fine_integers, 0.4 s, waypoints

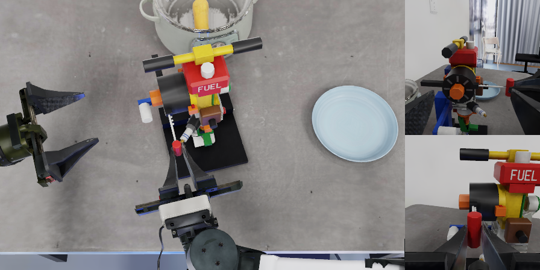R 247 40 263, 97 22 1, 22 -97 0, 14. L 285 182 317, 33 -94 2, -95 -33 1, 80. Camera 2 6 878, 41 -1 -91, -2 -100 0
24701,3985,26272,-20920,-2403,-21165,1352,28497,18170,31653,14358,-10111,14544,7998

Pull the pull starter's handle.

28266,4839,26281,-21011,-2281,-21094,0,28505,18171,31651,14358,-10110,14546,8015
